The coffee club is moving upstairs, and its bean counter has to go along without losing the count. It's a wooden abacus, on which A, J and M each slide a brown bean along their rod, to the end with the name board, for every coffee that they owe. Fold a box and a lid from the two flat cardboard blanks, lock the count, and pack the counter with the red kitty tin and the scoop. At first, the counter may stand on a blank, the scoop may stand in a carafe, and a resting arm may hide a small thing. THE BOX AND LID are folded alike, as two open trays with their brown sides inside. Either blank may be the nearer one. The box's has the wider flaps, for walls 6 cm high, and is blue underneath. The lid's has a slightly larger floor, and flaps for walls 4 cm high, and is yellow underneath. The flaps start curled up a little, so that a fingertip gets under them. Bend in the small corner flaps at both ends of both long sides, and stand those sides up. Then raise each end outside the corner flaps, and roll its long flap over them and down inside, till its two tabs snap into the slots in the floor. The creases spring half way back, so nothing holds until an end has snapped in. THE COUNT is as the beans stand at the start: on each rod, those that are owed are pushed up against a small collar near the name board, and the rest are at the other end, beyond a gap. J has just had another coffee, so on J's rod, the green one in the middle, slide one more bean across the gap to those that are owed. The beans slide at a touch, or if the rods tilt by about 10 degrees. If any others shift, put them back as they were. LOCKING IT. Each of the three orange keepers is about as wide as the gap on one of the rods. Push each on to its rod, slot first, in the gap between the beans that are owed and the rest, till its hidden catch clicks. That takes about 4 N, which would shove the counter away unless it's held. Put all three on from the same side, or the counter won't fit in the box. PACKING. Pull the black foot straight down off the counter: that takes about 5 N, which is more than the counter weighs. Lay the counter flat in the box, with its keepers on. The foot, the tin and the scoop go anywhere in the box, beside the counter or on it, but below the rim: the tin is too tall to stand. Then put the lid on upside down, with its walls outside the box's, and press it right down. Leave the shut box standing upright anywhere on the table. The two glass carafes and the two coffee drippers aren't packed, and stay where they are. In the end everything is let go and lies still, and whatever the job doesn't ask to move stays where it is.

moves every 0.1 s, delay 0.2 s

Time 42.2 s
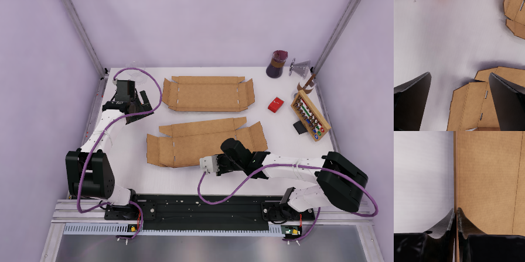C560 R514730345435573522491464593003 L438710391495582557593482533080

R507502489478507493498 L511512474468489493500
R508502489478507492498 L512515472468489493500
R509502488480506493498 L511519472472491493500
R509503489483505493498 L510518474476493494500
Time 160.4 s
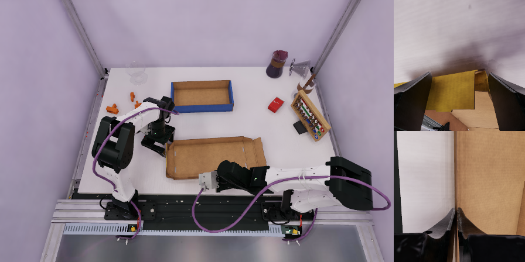C560 R517733330441575530496461592003 L463736361487598487535516592078

R495502514505505503498 L526492491491498489500
R495503514505505503498 L523494491492499491500
R495502514505505503498 L521494490492499491500
R495502514505505503498 L521495490493499492500
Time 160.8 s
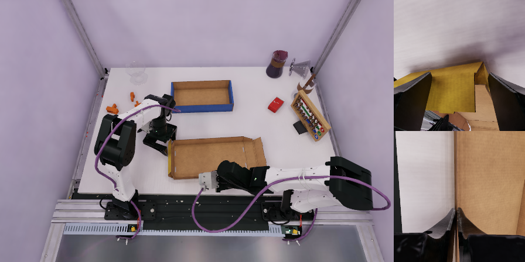C560 R517733330441575530496460592003 L466735361491598484535518592078

R495502514505505503498 L520495490493499492500
R495502514505505503498 L520495490494499492500
R495502514505505503498 L520495490494499492500
R495502514505505503498 L520495490494499492500
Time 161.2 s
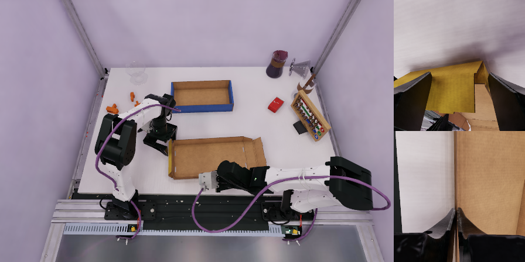C560 R517733330441575530496460592003 L466735361491598484535518592078

R495502514505505503498 L520495490494499492500
R495502515500505503498 L521495490493498492500
R495501517495505502498 L521495490493497493500
R495501519488505501498 L518497490493496494500
R495501520484505500498 L514498491494496496500
R494501519482505500498 L511499491495496497500
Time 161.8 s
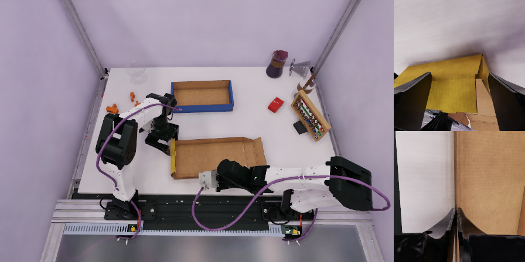C560 R517733331441577525496466594003 L469734361496598481535519592078

R494502519482505499498 L511499492495496497500
R494502519481505499498 L510499492496497497500
R494502519481504499498 L510500492496497497500
R494502517488504500498 L510500492497498497500
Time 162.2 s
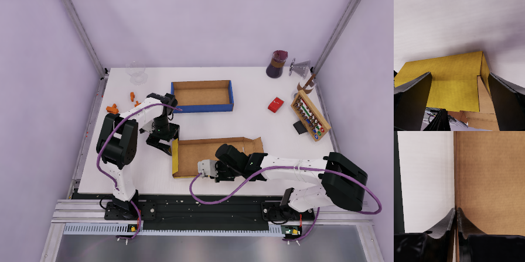C560 R517733333443581510496486599003 L470734361497598480532520593078

R495502515495504501498 L510500492497498497500
R496505513501504501498 L509500492497498497500
R496505515504505500498 L508501492497499497500
R496505513504505500498 L508501492497499497500
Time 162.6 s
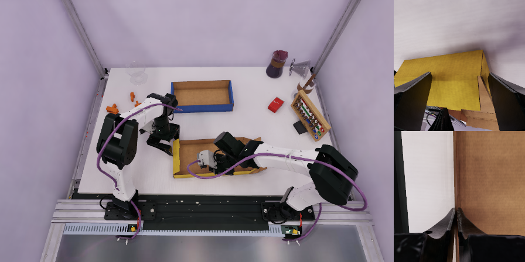C560 R517733334444583496497502600003 L471734361497598480531520593078

R496505514504505500498 L508500492497499497500
R497505515504505500498 L508500492497499497500
R497505515504505500498 L508500492497499497500
R497505515504505500498 L508500492497499497500
R497505515504505500498 L508501492497499497500
R497505515504505500498 L504500492490500497500
R496505515504505500498 L499498491483502496500
R496505515504505500498 L499497491481500495500
R497505515504505500498 L498497490482499494500
R497505515504505500498 L499496489486496495500
R497505515504505500498 L500495489488494496500
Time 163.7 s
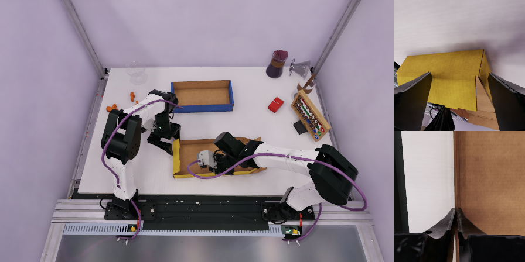C560 R517733334444583496497502600003 L472734361500595469532529590078

R496505515504505500498 L504495489491489499500
R497505515504505500498 L508495488493485500500
R497505515504505500498 L507496489494486501500
R497505515504505500498 L509496489495485501500
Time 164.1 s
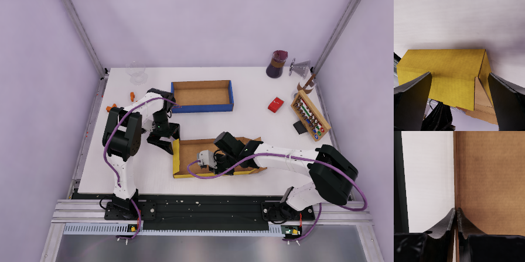C560 R517733334444583496497502600003 L472733361505593465528533590078

R497505515504505500498 L511496489497485501500
R496505515504505500498 L512496489498484501500
R496505515504505500498 L509499490504489504500
R497505515504505500498 L506501492509495506500
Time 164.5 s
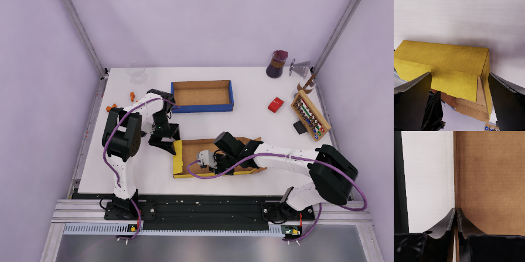C560 R517733334444583496497502600003 L474733360508593464515535592078

R497505515504505500498 L503503494514500509500
R497505515504505500498 L498504496518503511500
R496505515504505500498 L496504497513503509500
R497505515504505500498 L495503497508502507500
